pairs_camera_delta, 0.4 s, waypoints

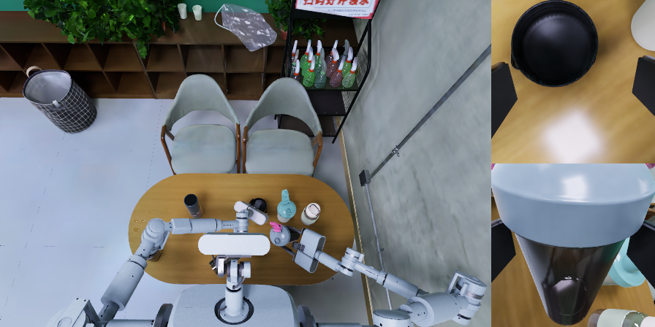R 188 335 1313, -61 -22 76, 29 -96 -5, 88. L 61 244 1483, 24 10 96, 85 46 -26, 87. Camera 1526, 0 -46 -89

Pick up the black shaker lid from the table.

R: position x=-2 y=+0 z=+0 rotation rx=+0.0 ry=-0.4 rz=+0.2 grip=+1 | L: position x=+18 y=-3 z=+3 rotation rx=+1.2 ry=+3.5 rz=-1.7 grip=-52
